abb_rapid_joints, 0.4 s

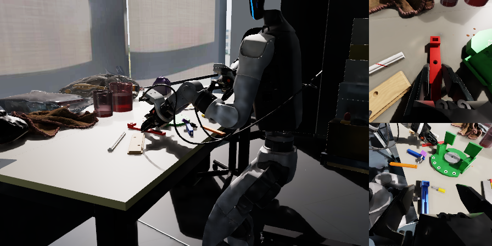R joints -2 -51 -3 -35 26 39 56, 224 -101 76, 30 78 -55, 94 -35 1, 82. L joints -19 17 4 -21 -16 68 -4, 348 164 11, 78 -13 -61, -15 -99 1, 22. Camera -254 1065 312, 44 -86 -26, -89 -46 0
T_ROB_R: MoveAbsJ [-1.6,-50.9,-3.2,-35.0,26.0,39.3,56.1], vmax, fine, tool0;
T_ROB_R: g_MoveTo 82.0;
T_ROB_L: MoveAbsJ [-18.5,17.3,4.0,-21.1,-16.1,67.7,-3.9], vmax, fine, tool0;
T_ROB_L: g_MoveTo 22.0;

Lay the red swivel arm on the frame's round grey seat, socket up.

T_ROB_L: MoveAbsJ [-20.2,17.1,5.4,-24.5,-16.8,73.0,-3.5], vmax, fine, tool0;
T_ROB_L: g_MoveTo 0.0;
